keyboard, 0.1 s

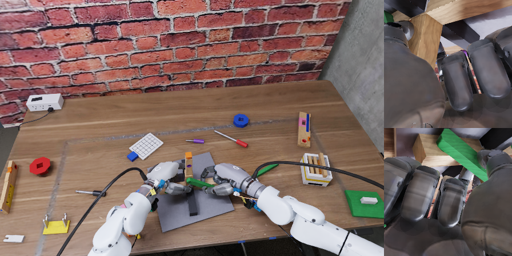R 37 823 441, -66 75 -5, 5 -2 -100, 9, tips -51 -156 226, -50 -172 227, -26 -147 132, -5 -150 127, 11 -158 120. L -8 820 453, 49 86 9, -16 -1 99, 24, tips -72 151 216, -71 184 216, -34 149 119, -14 153 120, 4 157 115. Camera 873, 0 76 65, 100 0 0

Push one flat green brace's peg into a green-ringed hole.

R> x9 L> z12
